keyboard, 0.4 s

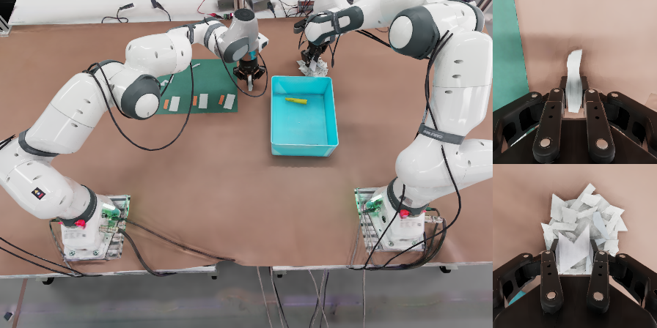R 273 992 975, 0 100 0, 81 0 58, 42. L -2 1009 882, 5 100 5, 100 -5 1, 17. Camera 1028, -2 90 43, 100 2 0

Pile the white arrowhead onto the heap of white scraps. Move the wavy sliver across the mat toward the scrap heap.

R> a1 s1 x40 L> x17
